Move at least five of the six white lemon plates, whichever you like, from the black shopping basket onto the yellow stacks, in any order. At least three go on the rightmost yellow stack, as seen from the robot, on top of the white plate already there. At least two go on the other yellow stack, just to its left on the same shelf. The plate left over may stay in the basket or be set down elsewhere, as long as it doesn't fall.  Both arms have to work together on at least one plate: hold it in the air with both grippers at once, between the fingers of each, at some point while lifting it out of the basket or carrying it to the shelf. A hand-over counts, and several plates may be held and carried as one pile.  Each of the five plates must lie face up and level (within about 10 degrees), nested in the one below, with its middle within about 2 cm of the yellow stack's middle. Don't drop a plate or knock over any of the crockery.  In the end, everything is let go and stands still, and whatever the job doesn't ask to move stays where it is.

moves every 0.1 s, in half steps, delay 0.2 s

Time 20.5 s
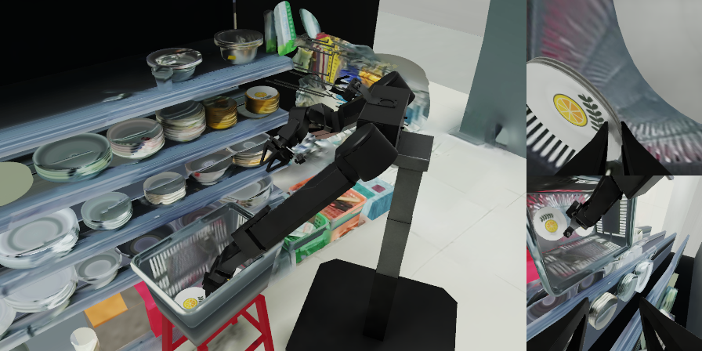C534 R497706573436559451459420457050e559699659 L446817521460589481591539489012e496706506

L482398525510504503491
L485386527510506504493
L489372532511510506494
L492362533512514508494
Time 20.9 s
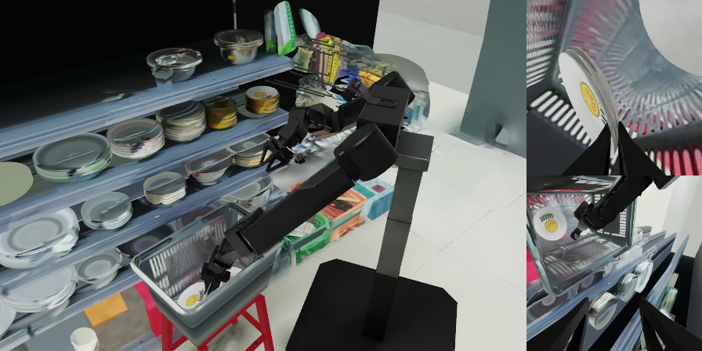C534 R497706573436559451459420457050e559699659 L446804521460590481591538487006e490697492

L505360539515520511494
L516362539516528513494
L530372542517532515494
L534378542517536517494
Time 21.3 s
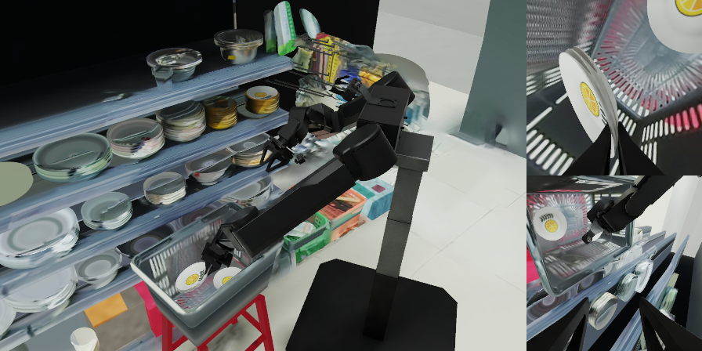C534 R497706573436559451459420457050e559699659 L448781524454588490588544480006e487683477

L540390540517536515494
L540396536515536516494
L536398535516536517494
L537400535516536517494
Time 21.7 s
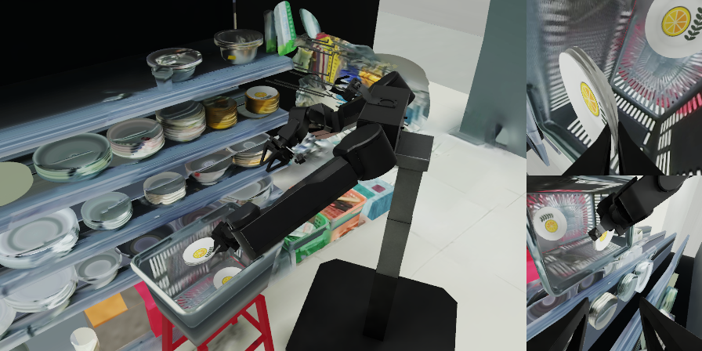C534 R497706573436559451459420457050e559699659 L456762530445583511575555463006e488673464

L536404531515534516494
L536404531515534516494
L534404532516534517494
L536406531516534517494
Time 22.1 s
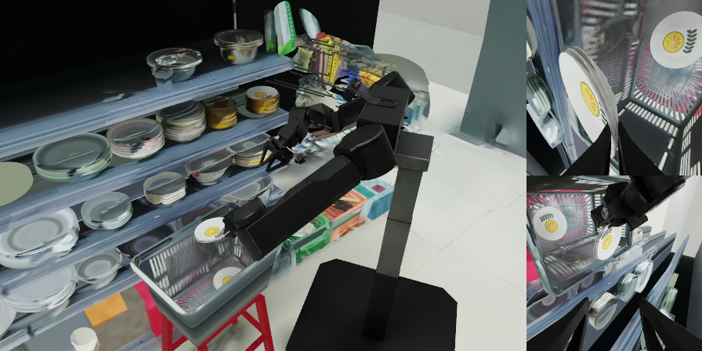C534 R497706573436559451459420457050e559699659 L465747536443576532558565450006e491666456

L537410528516532517494
L537410528516532517494
L536412526513534516494
L535414527514532518494
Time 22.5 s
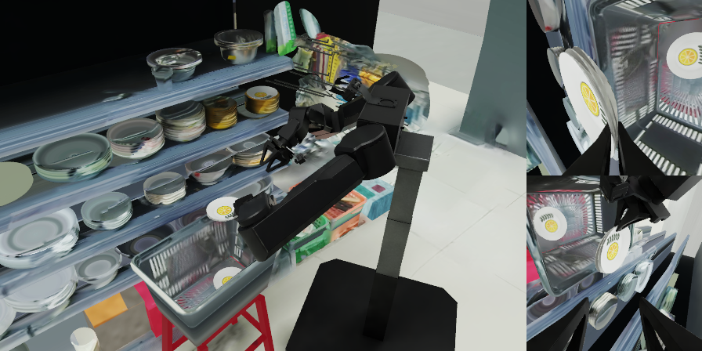C534 R497706573436559451459420457050e559699659 L474733542446566553537575445006e494660450

L524424523513524516494
L520440518511520511494
L504456511507510508494
L494472502504500505494
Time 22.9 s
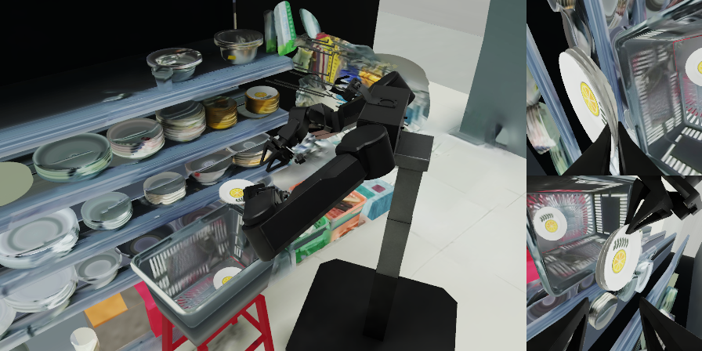C534 R497706573436559451459420457050e559699659 L482721546455557568519581444006e496656446

L489478500502498506494
L489478500
L490478502
L490478502
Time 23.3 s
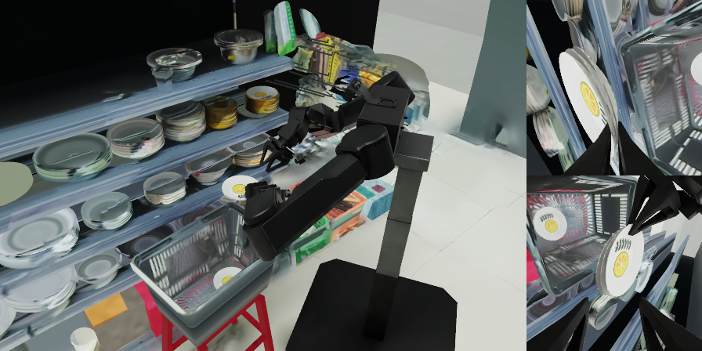C534 R497706573436559451459420457050e559699659 L483720547456556570516582444006e497655446

L492484501
L494490502
L496492501
L496494501
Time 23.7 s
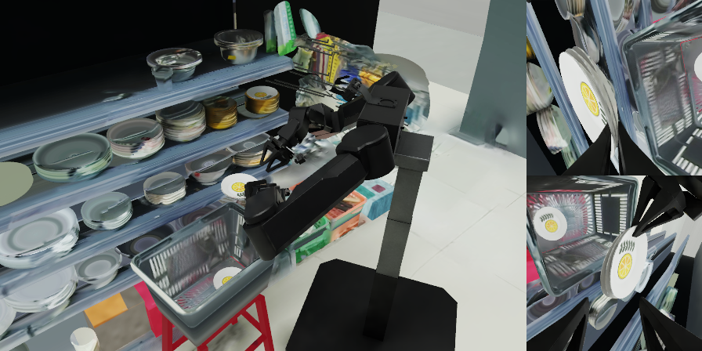C534 R497706573436559451459420457050e559699659 L483718547455555570515582445006e497654445

hold
hold
hold
R486516493499500503500
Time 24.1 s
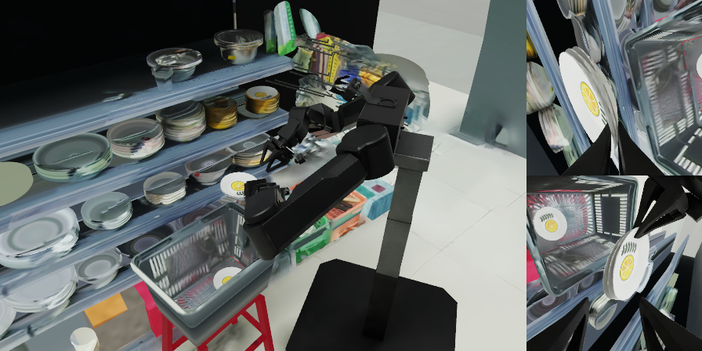C534 R497706573436559451459420457050e559699659 L482717547454554570514583445006e497654445

R475532486497500503500
R486536491
R489532489501500497500
R485530484
R491528488
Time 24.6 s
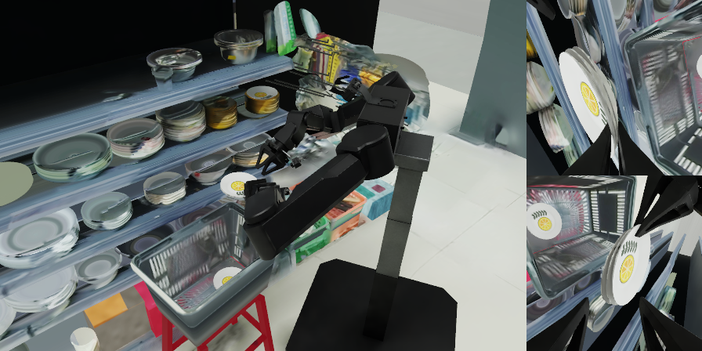C534 R493709572434557451462418457050e558699658 L482717547454554570514583445006e497654445

R490524487499500498500
R490520480
R492524480
R496520484
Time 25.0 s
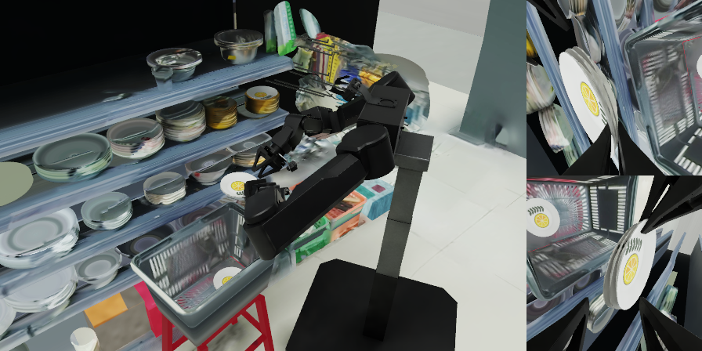C534 R490712572433556452462418457050e558699658 L482717547454554570514583446006e497654445

R496518484497498499500
R494518485
R499518487
R496516484
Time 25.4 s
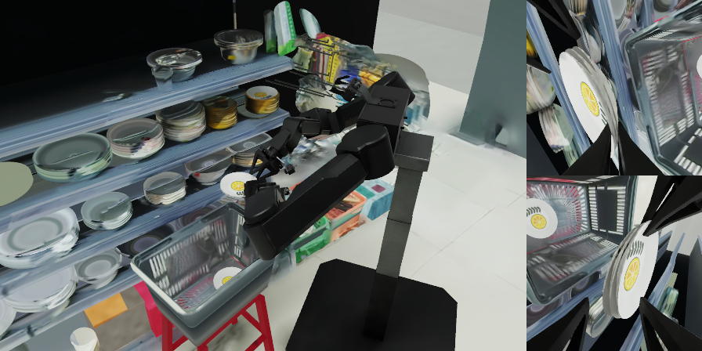C534 R488714570433556451462418458050e557699657 L482717547454554570514583446006e497654445

R495516483
R498516484
R502512488
R502508488
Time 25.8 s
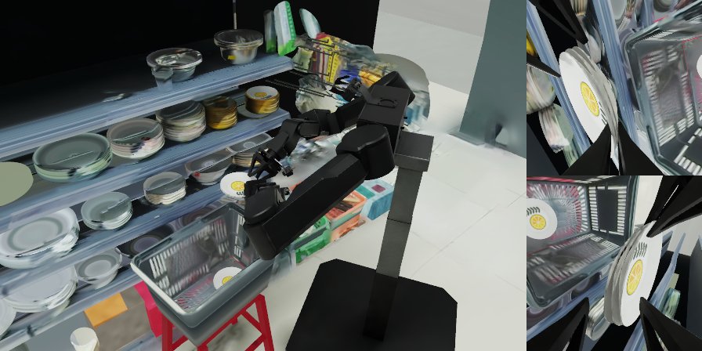C534 R486716569433556451462418458050e556700656 L482717547454554570514583446006e497654445

R502508488
R504508488
R505508491
R505508496
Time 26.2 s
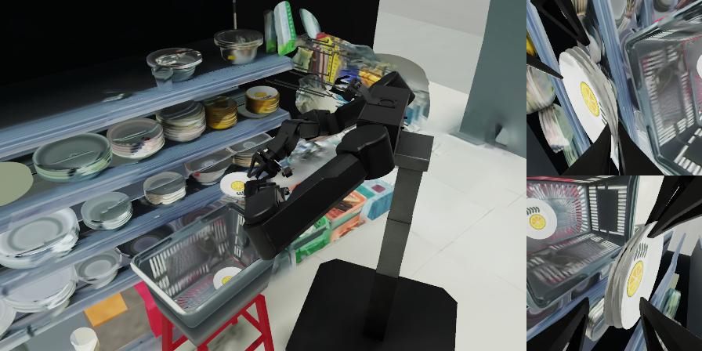C534 R486716569433556451462418458050e556700655 L482717547454554570514583446006e497654445

R503504497
hold
hold
R500502500500500500460
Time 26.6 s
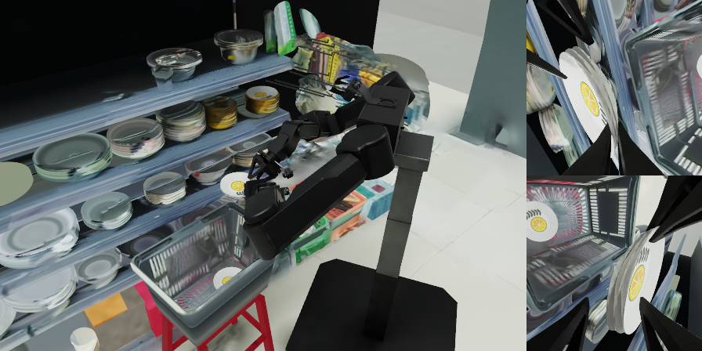C534 R487717568434556450462418458050e556701655 L482717547454554570514583446006e497654445

R500502500500500500460
R500500500500500500465
R501502502500500500485
R502500499500500500489
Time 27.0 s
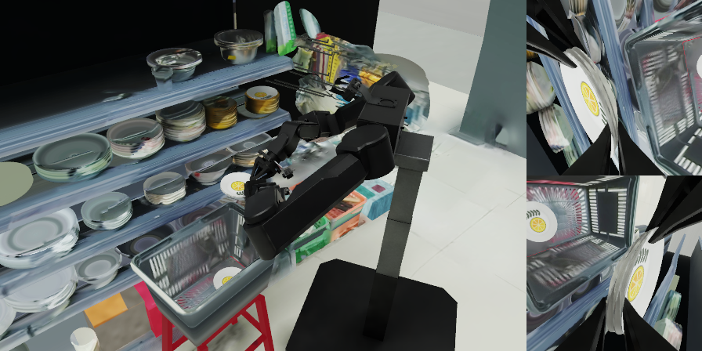C534 R486717568434556450462417458014e556701655 L482717547454554570514583446006e497654445

R502500499500500500490
R504502499500500500491
R502502499
R503502501
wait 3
L500500500500500500540
L500500500500500500540
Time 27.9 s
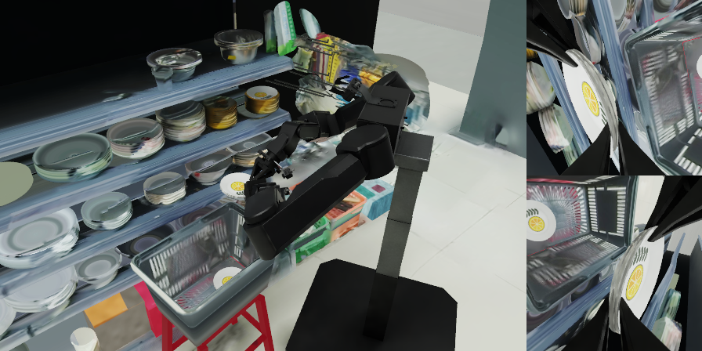C534 R486717568433555450462417459010e556701655 L482717547455554570514583446007e497654445

R501498497500500500493 L500500500500500500540
R494488500499500503493 L504504499499502498523
R490484502500500504494 L504504499499502498511
R493486503 L502504499
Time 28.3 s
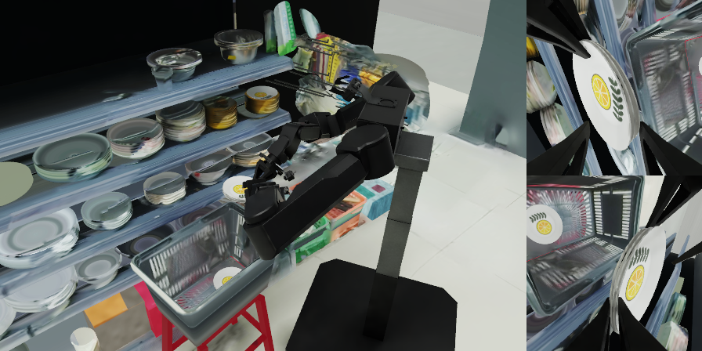C534 R488720567435558450460419457007e556702654 L482716548454554571514583446052e497654445

R493488503 L504504499
R494488502 L502504499
R494488502
R494490502 L512494482499496498500
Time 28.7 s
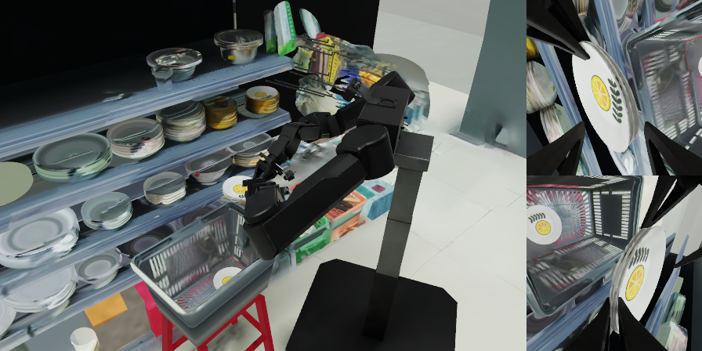C534 R488719567435557450461418458007e556702654 L482716548454554571514583446058e497653445

R498494501 L522484463500494496500
R505482517499508503494 L525496460502484488500
R513470533499514503494 L518514469500474483500
R524462540494516502494 L514538492501474480500
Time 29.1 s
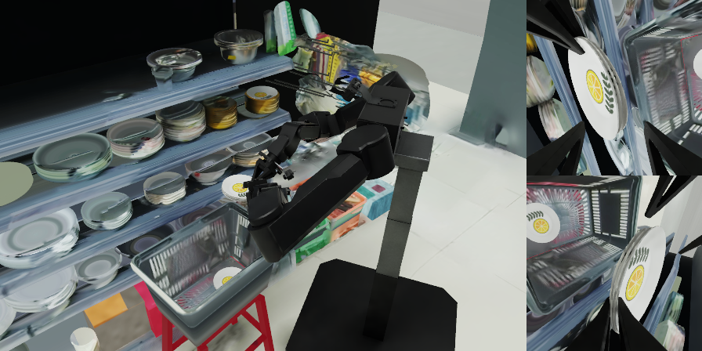C534 R487718568433557451461418458007e556701655 L483715542451555568519583447058e500653442

R530468548496518501494 L516554502500474478500
R535476551496520500494 L509566512499474475500
R533472549496520500494 L497566520500474478500
R531472550496520501494 L488570518501472480500
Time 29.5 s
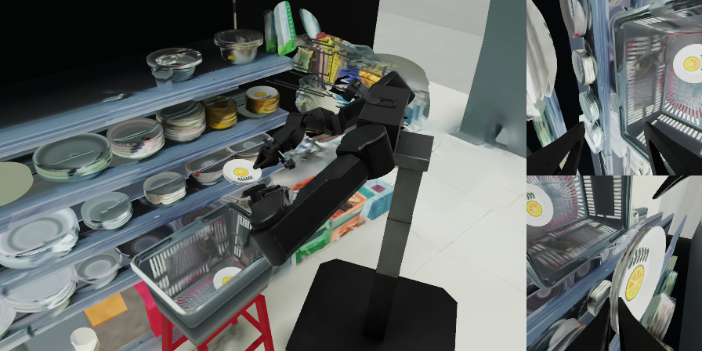C534 R489708577425553460460416463007e561702657 L483721538444561556541579454058e500655442

R527470552494520502494 L490576519499472477500
R532476552496520500494 L488578520497472477500
R529478555498522501494 L486574525499472481500
R529478555496520501494 L488576524498470479500
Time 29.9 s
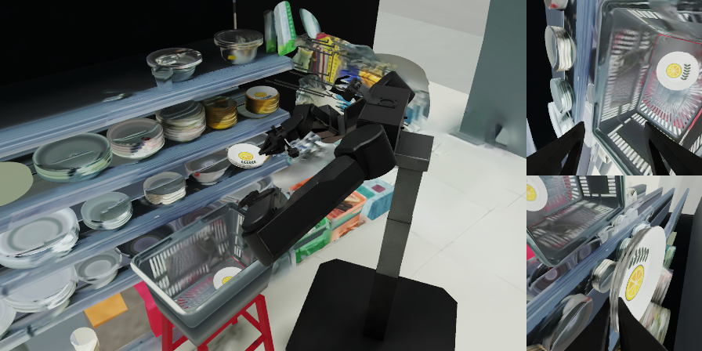C534 R494700588419551471457414472007e568704660 L479732539442569543561572466058e495663450

R529478557496520501494 L488578524500470478500
R530482559498522501494 L486578525501470480500
R527482558498522501494 L487580522498470479500
R527484558498520501494 L492580523497470477500
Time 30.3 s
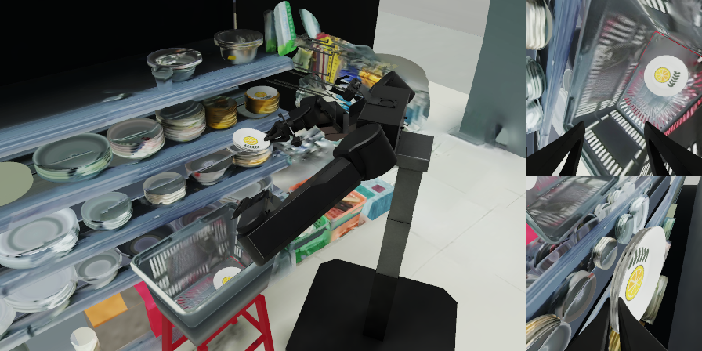C534 R498693600413547484456413480007e574704664 L475744542444577531576563482058e491673459

R526486561498520501494 L490578523498470479500
R527488562497522499494 L492578523499470481500
R526490561497522499494 L496582521498468479500
R526490561498522501494 L497582520497468477500
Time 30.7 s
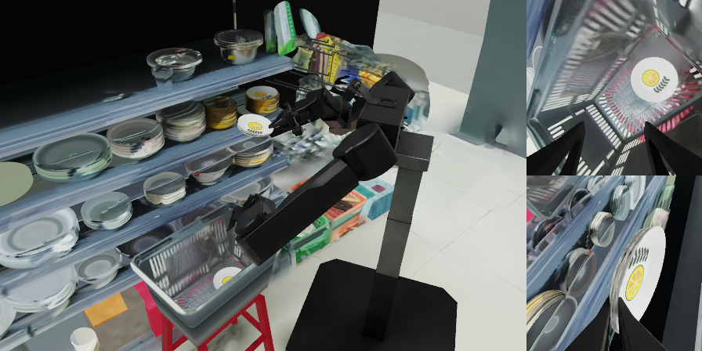C534 R502687612410544498456411488007e581700669 L471757545450584518586551501058e490682467

R527494562497522499494 L498582522498468479500
R528496564497522499494 L499580520499468481500
R527496567498524501494e558468526 L506584519498468479500
R527498567497524499494e558466526 L511586517497468477500
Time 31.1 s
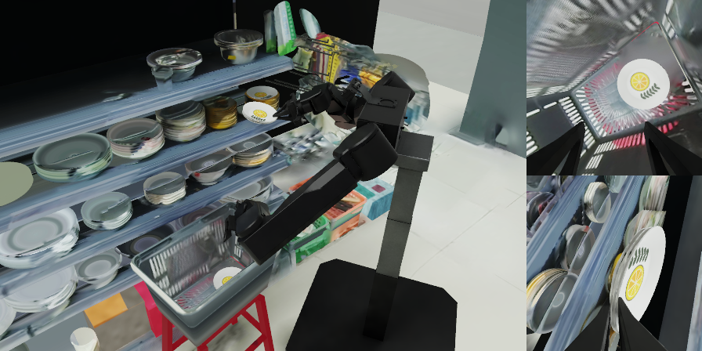C534 R506682625410542511458409497007e590696674 L468771548459591507589539522058e490690476

R525500568501522497494 L516584517498470479500
R522502566497522499494 L519584516499470481500
R521504569497524499494 L527586513498470479500
R522506575499526498494 L529586514499474481500
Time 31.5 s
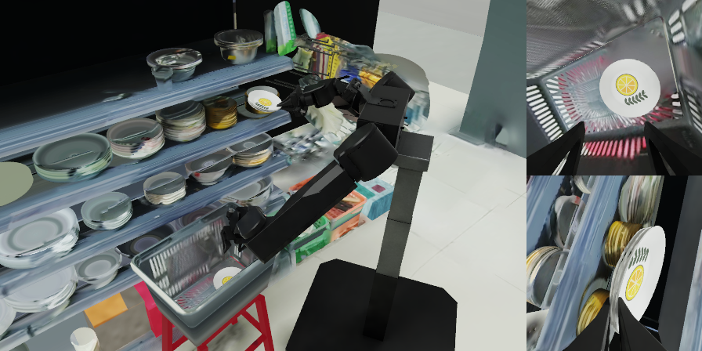C534 R510678638411539525461408505007e600690678 L468784550471596499587527542058e493699485

R520506578497526499494e554472511 L527584515500474483500
R520510582497528497494e556470510 L528572510498480484500
R519514581500526496494 L525556509497486488500
R511514554499518496494 L522536506499492492500
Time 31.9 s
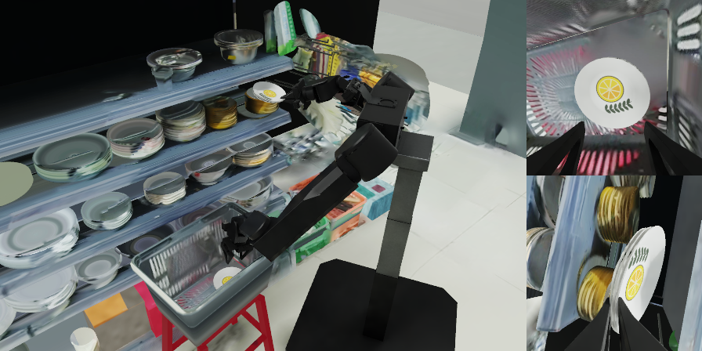C534 R514676650415537538466407513007e608687680 L470798552482598494580518557058e496706493

R510518541499514496494 L525538509501492491500
R508514542499512496494 L529546512501490491500
R508516536500510496494e523482504 L531538513499494492500
R507514534499512496494 L533530513499498492500
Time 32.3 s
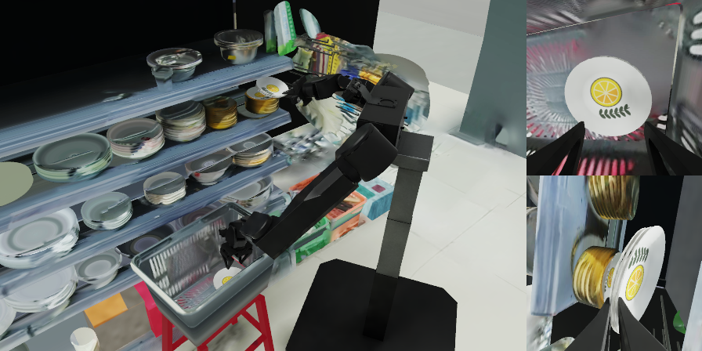C534 R516676659419536546468407517007e613684680 L469803551486599493576516563058e498709497

R509520533500510494494 L526524511501498493500
R507524529498508494494 L526524511501496493500
R509522527500508494494 L529522512500498494500
R506516526500508496494 L532524515501498493500
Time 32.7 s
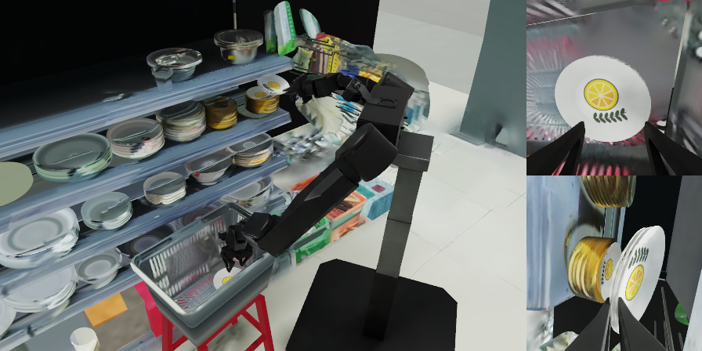C534 R517675664421535550470406519007e616682681 L470807551488599492575514565058e499710500

R506514526500508496494 L532528515501498493500
R507514523499508496494 L531526513500498494500
R508516525499508496494e514484503 L530520512
R507516527500508496494e515482505 L529516514
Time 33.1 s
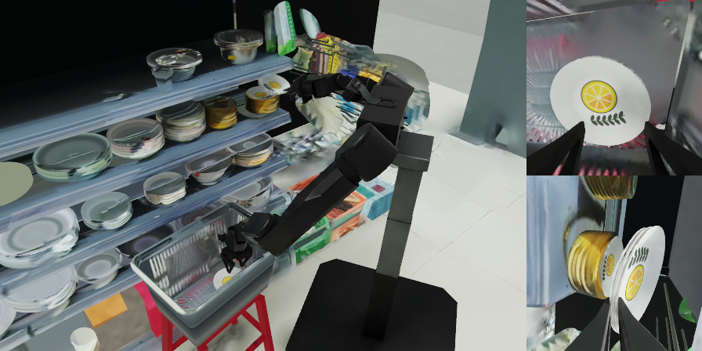C534 R517676666422535552471406520007e618682681 L470808552489599492573514566058e499711501

R508520525503508490494 L529516512
R503524514499504492494 L529514512
R500522506498502494494 L529514514
R503520507498502494494 L524510512
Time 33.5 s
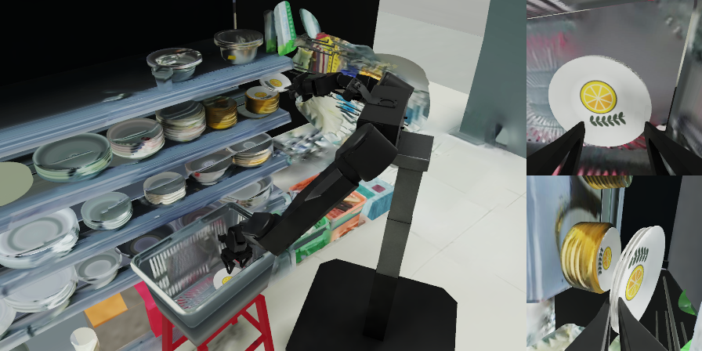C534 R518675669424534555473406521007e619680681 L471809552489599491573514567058e500711502

R503520507498502494494 L512506504
R503522507500502494494
R502518506
R502508506
